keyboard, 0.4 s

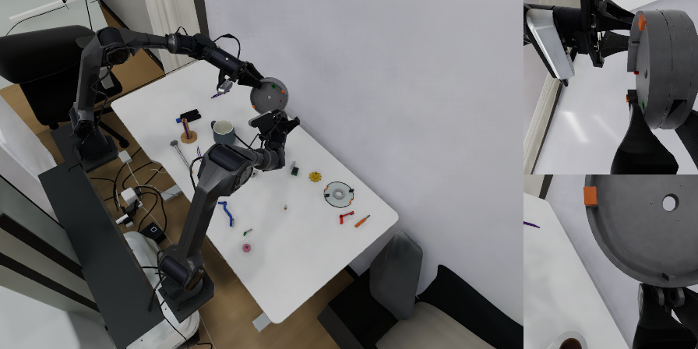R 68 821 767, 16 22 96, 81 -59 0, 22. L -4 726 825, 86 33 -38, 26 36 90, 33. Camera 1095, 0 84 55, 100 0 0

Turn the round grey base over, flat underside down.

R> f3 s1 x22 L> d1 r1 z13
